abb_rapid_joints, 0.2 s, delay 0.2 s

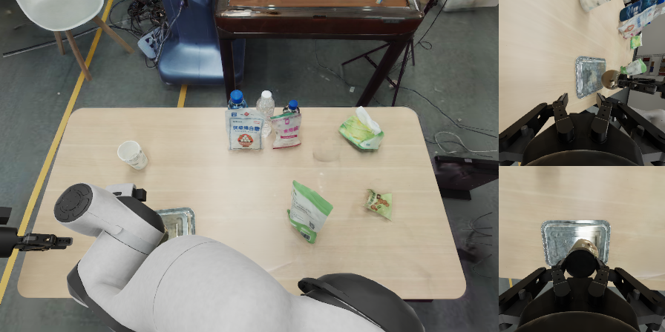R joints 38 25 19 -111 -11 133 11, 345 265 142, 0 0 -100, 12 -99 0, 59. L joints 120 39 -66 -130 2 113 -5, 315 500 124, 8 -72 -69, 8 -68 72, 60. Camera 235 -34 895, 40 2 -92, 3 -100 -1
T_ROB_R: MoveAbsJ [38.3,24.5,19.2,-110.8,-11.0,133.2,11.4], vmax, fine, tool0;
T_ROB_R: g_MoveTo 58.5;
T_ROB_L: MoveAbsJ [119.9,38.9,-66.2,-130.0,2.4,112.6,-5.4], vmax, fine, tool0;
T_ROB_L: g_MoveTo 59.9;

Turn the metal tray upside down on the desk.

T_ROB_R: MoveAbsJ [38.2,24.5,19.3,-110.9,-11.0,133.8,11.4], vmax, fine, tool0;
T_ROB_R: g_MoveTo 18.4;
T_ROB_L: MoveAbsJ [119.9,38.9,-66.2,-130.1,2.4,112.7,-5.4], vmax, fine, tool0;
T_ROB_L: g_MoveTo 60.0;
